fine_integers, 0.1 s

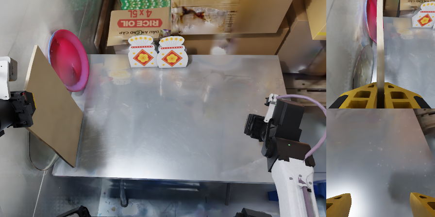R 290 -302 129, 61 -16 -77, -26 -97 0, 61. L 251 296 363, 71 5 -70, 6 -100 -1, 3. Camera -12 -27 825, 46 4 -89, 1 -100 -4
29019,-30186,12932,28559,-3732,10212,6099,25088,29567,36263,-28703,-820,-12011,334

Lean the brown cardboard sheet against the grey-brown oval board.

29020,-30174,12914,28567,-3728,10197,6090,25909,29904,36177,-28975,-284,-12358,13
